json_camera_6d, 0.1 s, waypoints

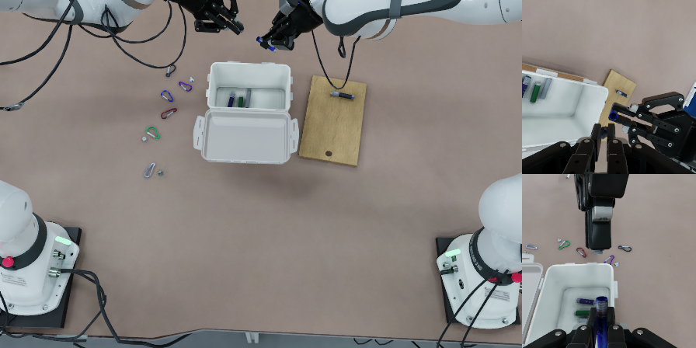R 13 -331 1147, -69 29 67, 3 -91 42, 13. L -57 -352 1099, 67 34 66, 71 -55 -45, 11. Camera 1123, 1 -41 -91
{"right": {"position": [0.013, -0.331, 1.147], "rotation": [-0.727, -0.309, -0.613, 0.030, -0.907, 0.421], "gripper": 0.013}, "left": {"position": [-0.057, -0.352, 1.099], "rotation": [-0.210, -0.765, 0.609, 0.708, -0.548, -0.445], "gripper": 0.011}}

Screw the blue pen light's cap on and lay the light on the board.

{"right": {"position": [0.012, -0.335, 1.146], "rotation": [-0.702, -0.306, -0.643, 0.023, -0.912, 0.409], "gripper": 0.000}, "left": {"position": [-0.048, -0.359, 1.100], "rotation": [-0.227, -0.759, 0.610, 0.675, -0.574, -0.464], "gripper": 0.000}}
